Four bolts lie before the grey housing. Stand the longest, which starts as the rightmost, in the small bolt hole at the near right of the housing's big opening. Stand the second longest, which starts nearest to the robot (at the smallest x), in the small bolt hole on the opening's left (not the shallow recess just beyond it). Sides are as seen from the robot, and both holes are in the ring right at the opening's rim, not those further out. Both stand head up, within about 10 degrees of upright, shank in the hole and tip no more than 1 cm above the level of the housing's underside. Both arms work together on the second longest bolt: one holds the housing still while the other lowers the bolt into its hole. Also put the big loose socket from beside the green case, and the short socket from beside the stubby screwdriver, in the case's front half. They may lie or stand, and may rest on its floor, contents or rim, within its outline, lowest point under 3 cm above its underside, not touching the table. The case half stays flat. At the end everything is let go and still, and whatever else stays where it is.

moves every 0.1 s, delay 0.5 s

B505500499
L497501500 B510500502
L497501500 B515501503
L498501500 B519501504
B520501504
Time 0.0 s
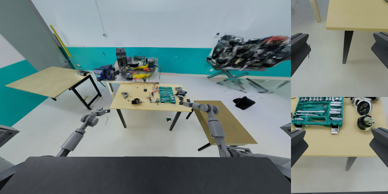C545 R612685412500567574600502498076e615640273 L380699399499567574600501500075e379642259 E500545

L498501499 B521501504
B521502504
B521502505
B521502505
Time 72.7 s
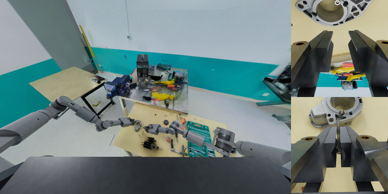C545 R499724346441570540556500583004e615642277 L470713362548574547430500571020e373596330 E500545

R498498503495507504496e497500499
R498498505493509504496e495500500
R497497506491511506496e494500500
R497497506490512507496e494500499
R496496506489514508496e493500498
R496496507488516508496e492500499
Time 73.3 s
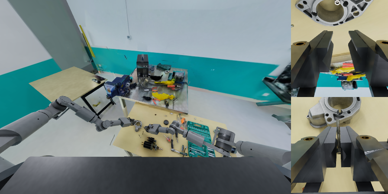C545 R499723347441570540561506579004e615642276 L470713362548574547430500571020e373596330 E500545

R496496508487517509496e491500499
R496496508486518510496e491500498
R495497507484519511496e490500498
R495497507484520511496e489500498
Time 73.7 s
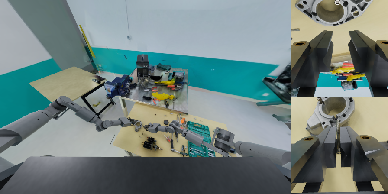C545 R498722350441570540573524564004e612642276 L470713362548574547430500571020e373596330 E500545

R495496507483521512496e489500498
R495496507482521512496e489500498
R496497506482522512496e489499498
R495498505482523512496e489500498
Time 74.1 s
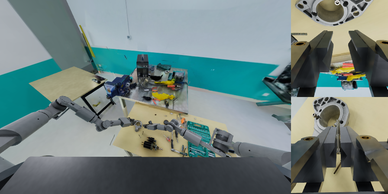C545 R496721353442571541581546535004e608643275 L470713362548574547430500571020e373596330 E500545

R495498505481523513496e489499498
R495498504481522513496e489499497
R495498503480522513496e489499497
R495498503480523513496e489499498
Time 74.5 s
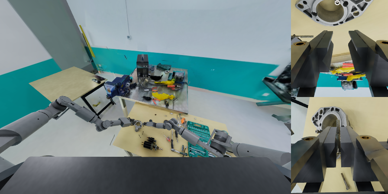C545 R494720356443571541575565493004e604642274 L470713362548574547430500571020e373596330 E500545

R495499502481523513496e489499497
R495499501481522512496e489499497
R495499500481521512496e489498498
R495500500482520511496e490498498
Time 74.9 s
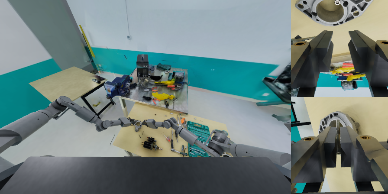C545 R493719358443572540552569450004e599642273 L470713362548574547430500571020e373596330 E500545

R495500499482520511496e490498498
R495500498483519510496e491498498
R495500498483518510496e491498498
R495500498484517509496e491498498
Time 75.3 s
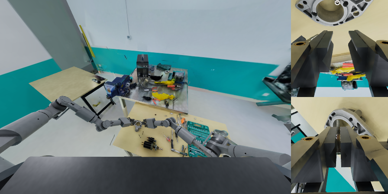C545 R491719359443572539516557419004e595641272 L470713362548574547430500571020e373596330 E500545

R495500498486516508496e492498499
R496501497487514507496e494499498
R496501498488512507496e494499499
R496500498490510506496e495499499
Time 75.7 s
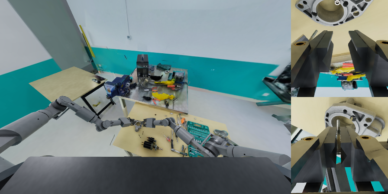C545 R489719358442573536483533407004e591641271 L470713362548574547430500571020e373596330 E500545

R497500498491509505496e496499499
R498500498493507504496e497499499
R498500498495505502496e498500499
R499500499497503501496e498500500
